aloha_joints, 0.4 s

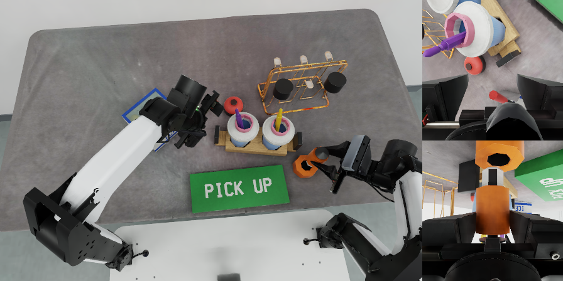R joints -35 65 34 -55 -58 -87, 216 -273 113, 52 68 -52, -80 59 -2, 42. L joints -37 97 83 -46 9 -80, 323 20 152, 27 -42 -87, -57 65 -49, 68. Camera 35 33 796, 35 -2 -94, -8 -100 -1
[-0.648, 1.696, 1.451, -0.801, 0.164, -1.389, 0.78, -0.609, 1.126, 0.593, -0.956, -1.018, -1.523, 0.48]

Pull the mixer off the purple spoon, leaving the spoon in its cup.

[-0.661, 2.033, 1.883, -1.233, 0.133, -1.835, 0.77, -0.606, 1.115, 0.582, -0.977, -1.044, -1.514, 0.31]
